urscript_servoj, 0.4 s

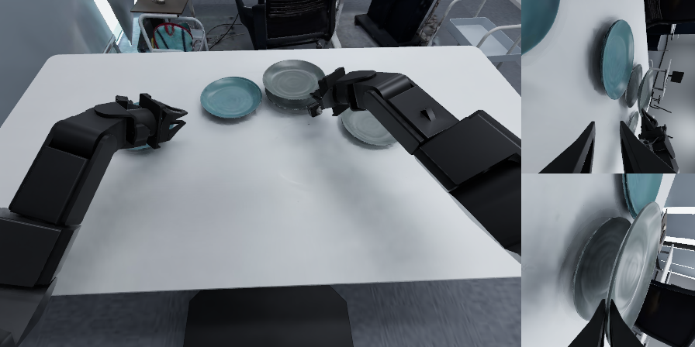R joints -45 21 43 -63 61 34 -19, 739 -123 70, 63 51 -59, 44 39 81, 4. L joints 19 -31 -15 96 109 45 -29, 617 219 103, 67 -52 -54, 42 -34 84, 24. Torso joints 74. Base. Camera 219 27 518, 50 0 -86, 0 -100 0
servoj([-0.7771, 0.3640, 0.7552, -1.0966, 1.0598, 0.5911, -0.3381]) # right
rq_move(246) # right
servoj([0.3324, -0.5350, -0.2686, 1.6812, 1.8973, 0.7924, -0.5130]) # left
rq_move(194) # left
set_torso([0.074])
set_base([0.000, 0.000, 0.0000])

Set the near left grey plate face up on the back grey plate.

servoj([-0.7727, 0.3393, 0.7296, -1.0447, 1.0571, 0.5871, -0.2859]) # right
rq_move(255) # right
servoj([0.3310, -0.5539, -0.2686, 1.6732, 1.9210, 0.7835, -0.5106]) # left
rq_move(193) # left
set_base([0.000, 0.000, 0.0005])
